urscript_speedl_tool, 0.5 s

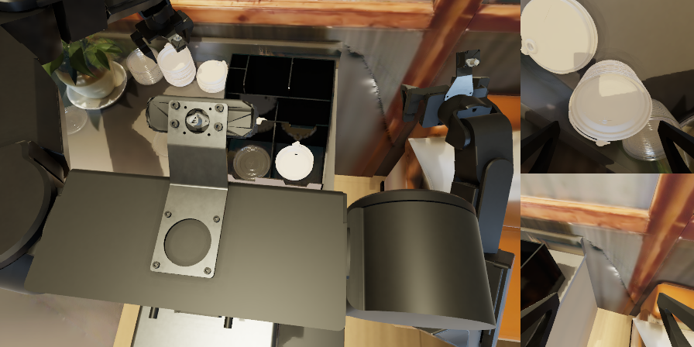R 298 557 421, -12 43 89, 99 0 14, 99. L -283 668 660, 1 100 2, -79 2 -62, 99. Base. Camera 773, -6 92 40, 100 7 0

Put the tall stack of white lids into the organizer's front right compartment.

speedl(in_tool([0.000, 0.000, 0.000, 0.00, 0.00, 0.00]), a=5) # right
rq_move(2) # right
speedl(in_tool([0.000, 0.002, 0.017, -0.01, 0.00, 0.00]), a=5) # left
rq_move(2) # left
set_base([0.000, 0.000, 0.000])
